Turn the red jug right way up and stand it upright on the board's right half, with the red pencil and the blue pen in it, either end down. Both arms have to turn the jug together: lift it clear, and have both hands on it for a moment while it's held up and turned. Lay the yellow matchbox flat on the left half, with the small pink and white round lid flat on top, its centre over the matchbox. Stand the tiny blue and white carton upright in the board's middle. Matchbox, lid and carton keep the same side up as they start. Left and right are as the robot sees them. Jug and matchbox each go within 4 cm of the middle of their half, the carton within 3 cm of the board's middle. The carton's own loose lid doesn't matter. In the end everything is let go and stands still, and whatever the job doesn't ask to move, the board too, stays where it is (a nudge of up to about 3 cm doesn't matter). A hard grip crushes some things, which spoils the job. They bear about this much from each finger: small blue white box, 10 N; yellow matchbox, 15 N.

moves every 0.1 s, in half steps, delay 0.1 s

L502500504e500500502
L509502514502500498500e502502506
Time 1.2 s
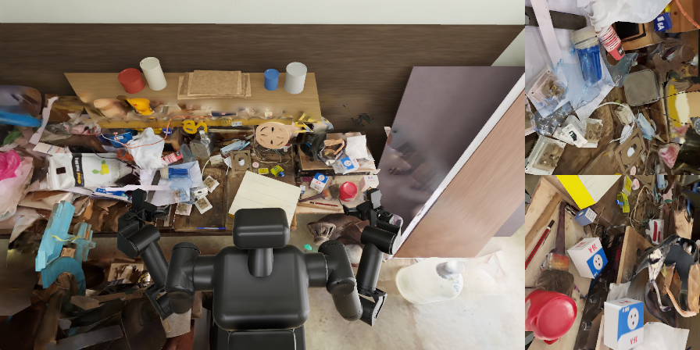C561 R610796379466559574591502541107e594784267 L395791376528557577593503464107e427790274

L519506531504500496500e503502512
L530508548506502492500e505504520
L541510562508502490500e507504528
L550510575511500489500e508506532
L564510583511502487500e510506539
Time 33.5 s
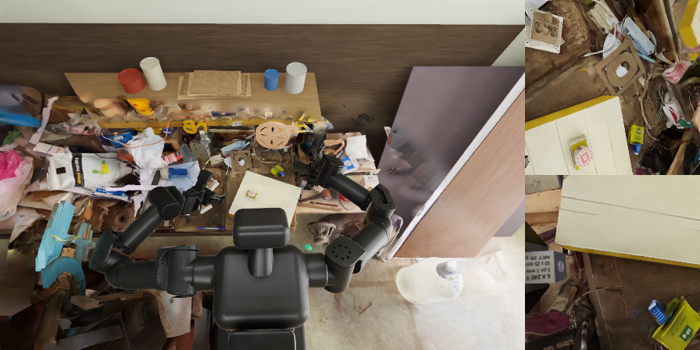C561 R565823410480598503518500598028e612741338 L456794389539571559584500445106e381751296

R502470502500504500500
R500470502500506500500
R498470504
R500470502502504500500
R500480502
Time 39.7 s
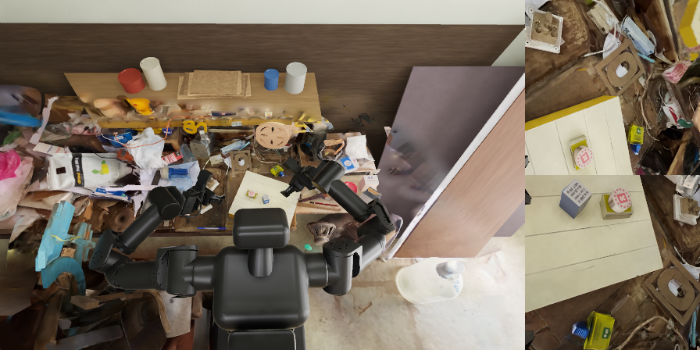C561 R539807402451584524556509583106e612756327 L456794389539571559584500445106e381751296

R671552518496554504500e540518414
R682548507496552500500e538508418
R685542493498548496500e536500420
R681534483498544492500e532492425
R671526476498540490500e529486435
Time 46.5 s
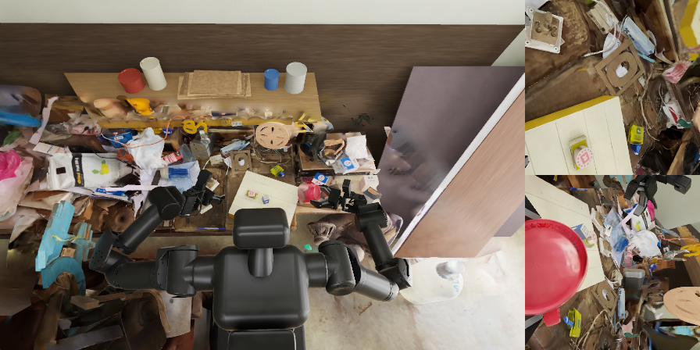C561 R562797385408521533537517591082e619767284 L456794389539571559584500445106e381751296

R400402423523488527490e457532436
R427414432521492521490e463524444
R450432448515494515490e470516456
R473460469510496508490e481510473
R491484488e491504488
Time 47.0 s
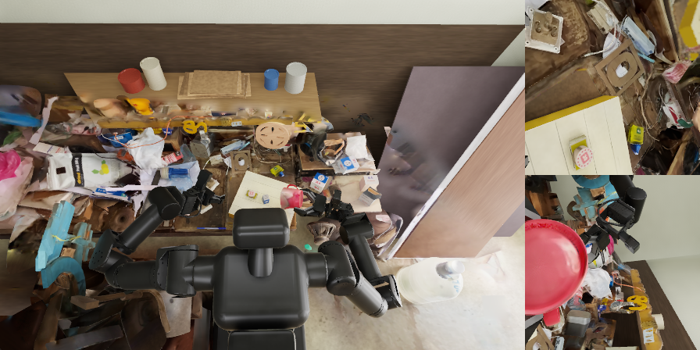C561 R541776369404498526526507596082e610774271 L456794389539571559584500445106e381751296

R498496496
hold
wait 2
L518506493496502492500e504506500
L570522469485508471500e514526499
L635536437471512443500e528552493
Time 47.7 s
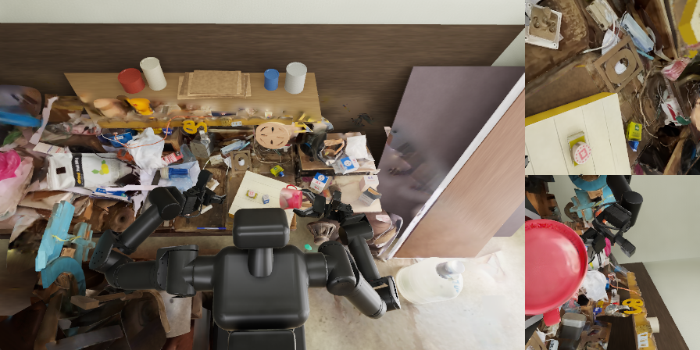C561 R541775368404496526526506596082e609774270 L459794387544570557583494444106e382753296

L683530411458512418500e545574484
L703506398451510401500e559588475
L699474404447502391500e572594463
L676448418443494387500e584592452
L639440441443486391500e591584444
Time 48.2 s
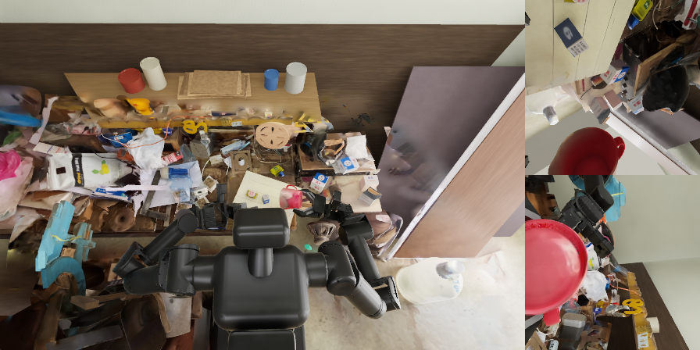C561 R540775368403496526526506596082e609774269 L506791366591525533538418457106e395771290

L602448465445478401500e593570440
L571466481448474415500e589556440
L549484490455476432500e581540446
L530498493466480452500e562526459
L518506497479486473500e537514474
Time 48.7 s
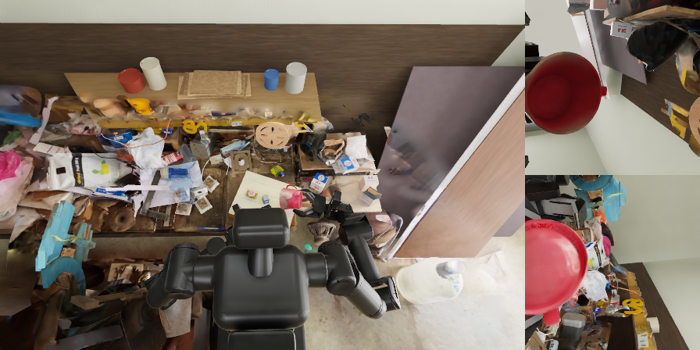C561 R540775368403496526526506596082e609774269 L526780361580472553468405498106e415786277

L508504496490494490500e517506489
hold
hold
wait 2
L508492504
L515486511
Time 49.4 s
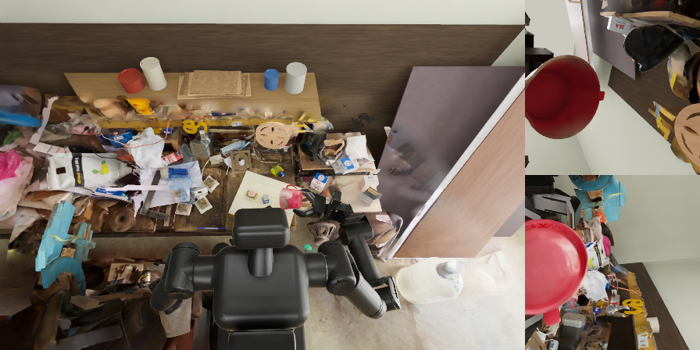C561 R540775368403496526526506596082e609774269 L528781361575469558461408503106e420788274

L517480513
L517480515
L517484515
L517488513
L513494511
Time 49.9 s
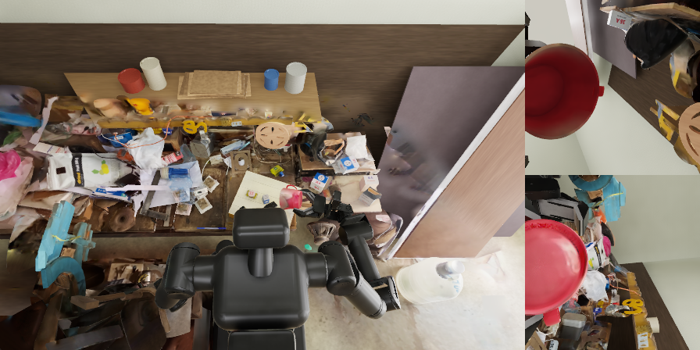C561 R540775368403496526526506596082e609774269 L532777364575469558460408503106e424790277

L511494511
L511496511
L511496511
L512498509
L510498508
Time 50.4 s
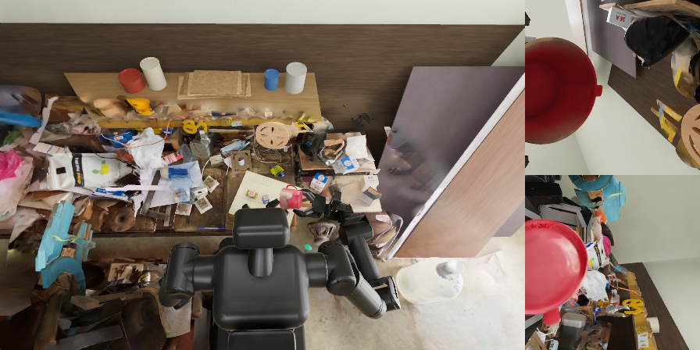C561 R540775368403496526526506596082e609774269 L535776366575469558460408503106e427791279

L510498506
L508498506
L508498506
L508498506
L508498506
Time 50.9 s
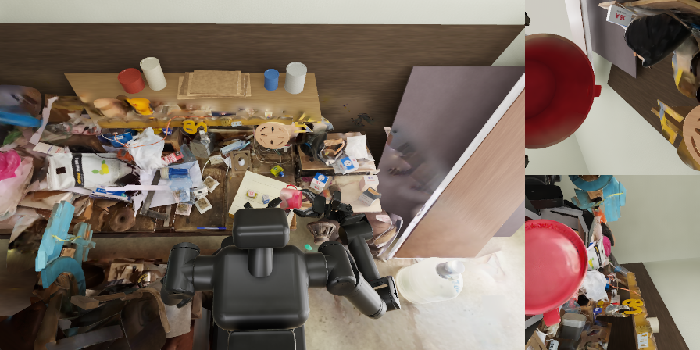C561 R540775368403496526526506596082e609774269 L536775367575469558460408503106e429791280

L508500506e497500516
L506500506e497500518
L506498504
L506498506
L508500506
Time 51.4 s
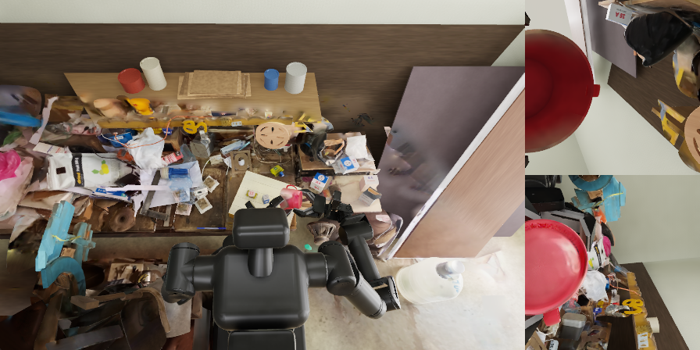C561 R540775368403496526526506596082e609774269 L538774369575469558460408503106e429792283

L508498506
L506500504
L504500504500500500473
L502502502500500502473e493498514
L502500502500500502481e491498514
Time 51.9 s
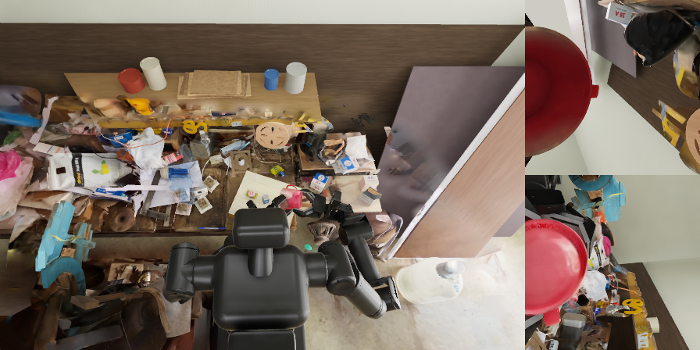C561 R541775368404497526526506596082e609774269 L539774370575469558460408503097e430792284

L500502500502502500486
L500502500502502500486
L500502500500500502486
hold
hold
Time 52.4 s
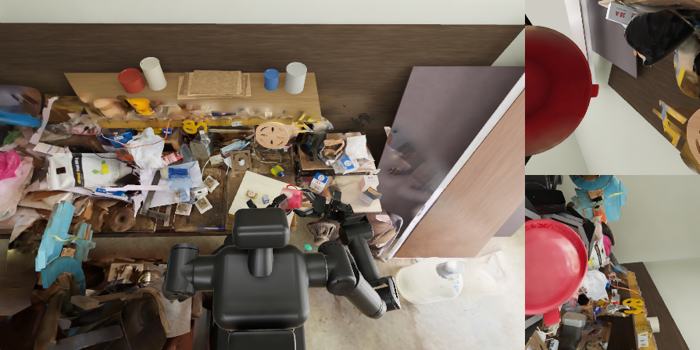C561 R541775368404497526526506596082e609775269 L540774370575469558461408502094e429792285

hold
hold
R500500500502500508490 L500500500502500506490
R500500500503500514490 L500500500503500514490
R500500500505500522490 L500498500505500522490
R500498500507500526490 L498498502507500526490
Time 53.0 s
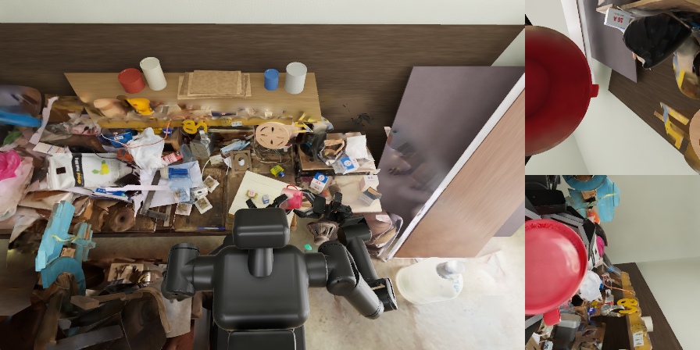C561 R541775368404489526526506596082e606777269 L540774370578474557468405501094e428791286

R500498502507500528490 L498498502507500526490
R500498502507500528490 L498498502507500526490
R500498502507500528490 L496496504509500526490
R500498502507500528490 L496496504509498526490
R500498502507502528490 L496496506509498526490
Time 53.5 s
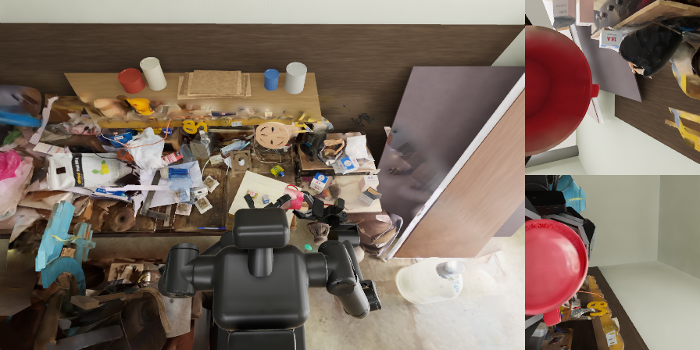C561 R541775368410465524524507597082e595784270 L540774369583491556492400495094e424790289

R500500504507502528490 L496498506507498528490
R502500504507500530490 L496496506509498528490
R502498504509500528490 L496496506509500526490
R502498504507502528525e475512523 L494496506509500526490
R502498504507502528525e485508523 L494494508509498526490
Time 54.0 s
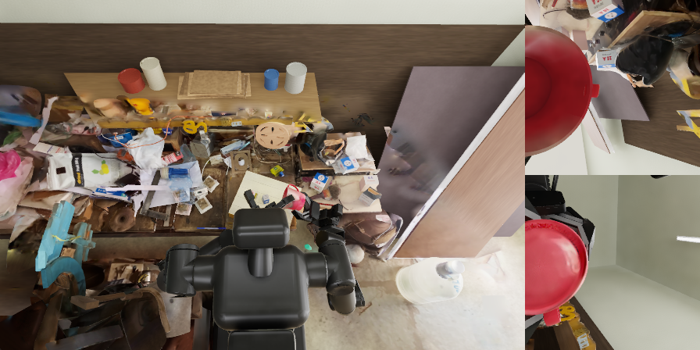C561 R541775368423440522522507597085e583789274 L540774369583509556518402489094e423789295

R498506504507500524519 L500492504509500526490
R498504504507500524506 L504486498509502524490
R508510504503500514500 L502494502513508521490
R514518503e527496515 L502504506515516517490
R520522501e539492512 L495518512517518519490
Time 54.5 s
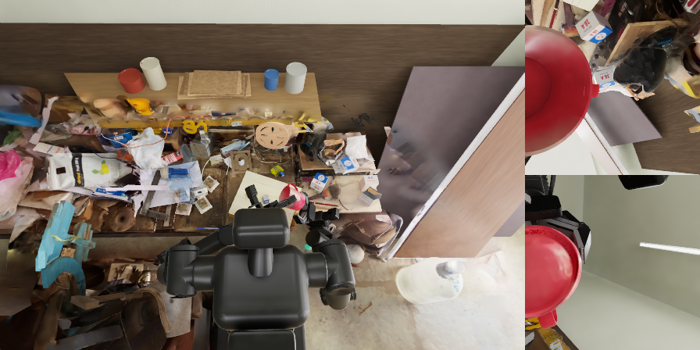C561 R542776367436425518520506598107e578791278 L540775370580524554540410480094e421786303

R516526497 L493520516517518519490
R518522497496502494500 L495520516517518519490
R520520501497502488500 L495520516517520519490
R524522501495502480500e552482497 L495520514517520519490
R524522501491502474500e564476493 L493520516519518519490
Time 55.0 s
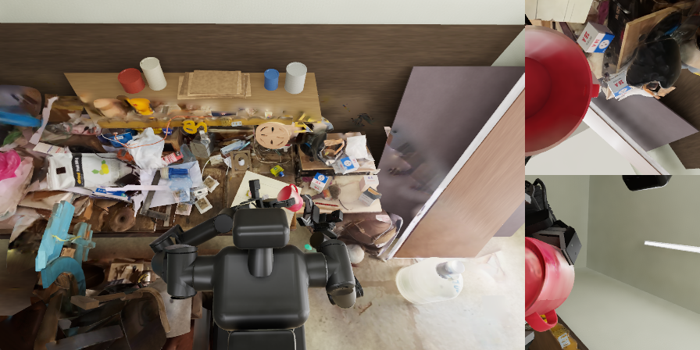C561 R546781367432429519521506597107e586789279 L539782372584531544549423460094e415780313

R522522499490502467500 L495520514519518519490
R522518499490502463500 L495520514517520521490
R526516501490504461500 L497520514517520521490
R524514501490502461500 L495518518517518519490
R522514499490502463500 L497520514517518519490
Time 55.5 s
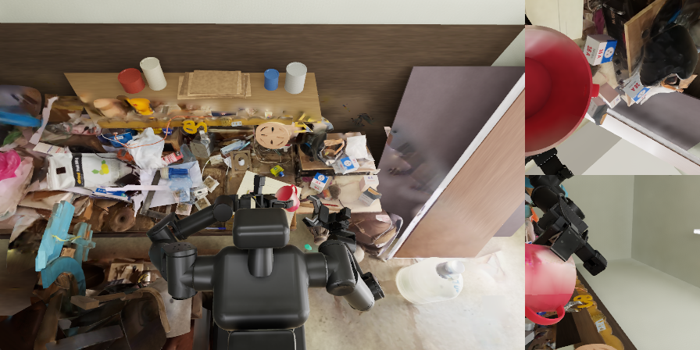C561 R551785367416452526525508596107e600782276 L537788375585540535553438442094e413774322

R522514501492502464500 L495520514517520519490
R522514499490502461460 L497518512515520519490
R522512501490502461460 L499518514517520519490
R522512499492502462460 L501518512517520519490
R522512501492502462460 L499518512517520519490
